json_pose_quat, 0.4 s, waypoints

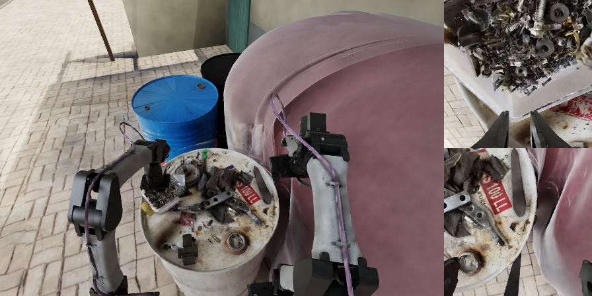R 272 -289 298, 44 3 -90, 2 -100 -2, 90. L 348 168 96, -7 8 -99, 4 -100 -9, 16. Camera -128 -63 834, 70 -4 -72, -7 -100 -2
{"right": {"position": [0.272, -0.289, 0.298], "rotation": [0.012, -0.974, -0.006, -0.228], "gripper": 0.090}, "left": {"position": [0.348, 0.168, 0.096], "rotation": [0.042, -0.998, -0.021, 0.036], "gripper": 0.016}}

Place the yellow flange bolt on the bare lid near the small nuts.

{"left": {"position": [0.355, 0.186, 0.054], "rotation": [0.053, -0.997, -0.002, 0.051], "gripper": 0.015}}
